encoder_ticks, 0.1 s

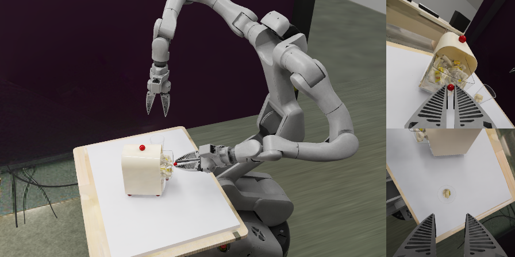R joints 61 -38 -134 -112 97 -62 11, 464 -187 214, 10 -2 -99, 90 -43 10, 69. L joints 104 35 -12 -134 -66 40 -1, 464 120 140, 72 -56 -42, -34 -80 49, 14. Camera 816 1244 1123, -29 -77 -56, -94 35 0
2746,1619,523,772,3154,1337,2174,69,3227,2449,1913,518,1300,2498,2041,14

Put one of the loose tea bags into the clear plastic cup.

2756,1625,504,770,3156,1354,2176,70,3178,2450,1939,539,1293,2514,2058,8
